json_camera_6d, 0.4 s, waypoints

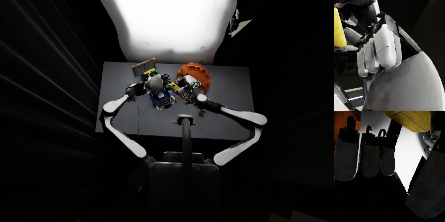R 64 -148 1085, -89 -2 45, -27 81 -51, 44, tips 30 110 76, 33 40 82, 25 75 10, 40 75 -2, 55 74 -17. L 32 -152 1069, 77 51 39, 58 -28 -77, 16, tips 35 -94 68, 35 -51 70, 16 -73 11, 30 -72 -4, 44 -72 -18. Camera 1192, 2 -31 -95
{"right": {"position": [0.064, -0.148, 1.085], "rotation": [0.354, 0.583, 0.731, -0.275, 0.813, -0.514], "gripper": 0.044, "thumb": [0.030, 0.110, 0.076], "index": [0.033, 0.040, 0.082], "middle": [0.025, 0.075, 0.010], "ring": [0.040, 0.075, -0.002], "little": [0.055, 0.074, -0.017]}, "left": {"position": [0.032, -0.152, 1.069], "rotation": [0.281, -0.813, 0.509, 0.578, -0.280, -0.767], "gripper": 0.016, "thumb": [0.035, -0.094, 0.068], "index": [0.035, -0.051, 0.070], "middle": [0.016, -0.073, 0.011], "ring": [0.030, -0.072, -0.004], "little": [0.044, -0.072, -0.018]}}

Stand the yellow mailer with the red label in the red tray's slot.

{"right": {"position": [0.064, -0.147, 1.085], "rotation": [0.353, 0.585, 0.730, -0.275, 0.811, -0.516], "gripper": 0.030, "thumb": [0.030, 0.110, 0.076], "index": [0.033, 0.040, 0.082], "middle": [0.025, 0.075, 0.010], "ring": [0.040, 0.075, -0.002], "little": [0.055, 0.074, -0.017]}, "left": {"position": [0.032, -0.152, 1.069], "rotation": [0.280, -0.812, 0.512, 0.579, -0.282, -0.765], "gripper": 0.000, "thumb": [0.035, -0.095, 0.068], "index": [0.035, -0.050, 0.070], "middle": [0.016, -0.073, 0.011], "ring": [0.030, -0.072, -0.004], "little": [0.044, -0.072, -0.018]}}
